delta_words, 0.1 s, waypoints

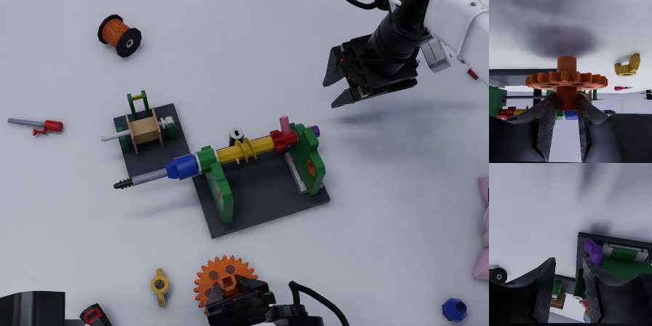R 173 605 450, -8 98 20, 33 21 -92, 30. L 14 646 155, -19 86 47, -94 -2 -35, 22. Camera 706, 5 88 47, 100 -5 0

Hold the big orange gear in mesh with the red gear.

R down 1 tipaway 0 open 1 L left 13 up 32 away 14 tipnear 1 ccw 7 tipright 5 close 22
